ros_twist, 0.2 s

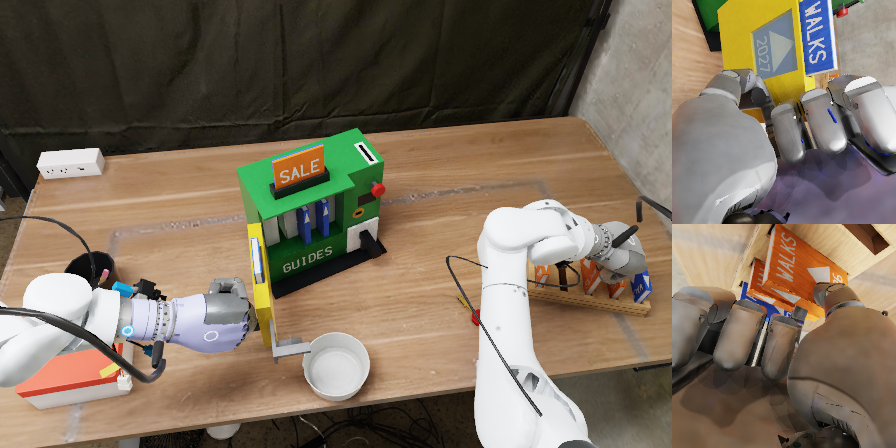R 501 -501 91, 20 -13 -97, 45 89 -2, 9, tips -57 -152 226, -55 -169 227, -30 -142 132, -9 -145 129, 10 -152 121. L 480 176 163, 83 -27 -48, -31 -95 0, 0, tips -46 170 207, -49 177 211, -24 157 120, -4 160 116, 15 165 107. Camera 35 94 876, 62 -11 -77, -18 -98 0

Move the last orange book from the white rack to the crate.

right_twist: {linear: {x: 0.000, y: 0.000, z: -0.016}, angular: {x: 0.00, y: 0.00, z: 0.00}}
right_gripper: {position: 0.000}
right_thumb: {thumb_x: 0.000, thumb_y: 0.000, thumb_z: 0.000}
right_index: {index_x: 0.000, index_y: 0.000, index_z: 0.000}
right_middle: {middle_x: 0.000, middle_y: 0.000, middle_z: 0.000}
right_ring: {ring_x: 0.000, ring_y: 0.000, ring_z: 0.000}
right_little: {little_x: 0.000, little_y: 0.000, little_z: 0.000}
left_twist: {linear: {x: 0.000, y: 0.000, z: 0.000}, angular: {x: 0.00, y: 0.00, z: 0.00}}
left_gripper: {position: 0.000}
left_thumb: {thumb_x: 0.000, thumb_y: 0.000, thumb_z: 0.000}
left_index: {index_x: 0.000, index_y: 0.000, index_z: 0.000}
left_middle: {middle_x: 0.000, middle_y: 0.000, middle_z: 0.000}
left_ring: {ring_x: 0.000, ring_y: 0.000, ring_z: 0.000}
left_little: {little_x: 0.000, little_y: 0.000, little_z: 0.000}
